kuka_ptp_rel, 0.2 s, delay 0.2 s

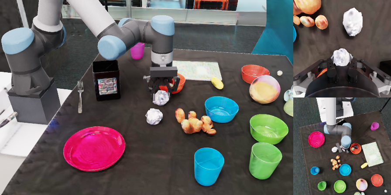R joints -197 -66 114 -138 -90 63, 554 -33 32, 1 0 -100, -98 -17 -1, 47. Camera 616 -866 601, -12 81 -57, 99 14 0

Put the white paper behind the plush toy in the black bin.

PTP_REL {A1 0.02, A2 -1.30, A3 -0.56, A4 1.89, A5 0.00, A6 0.02}
GRIP(6.4)
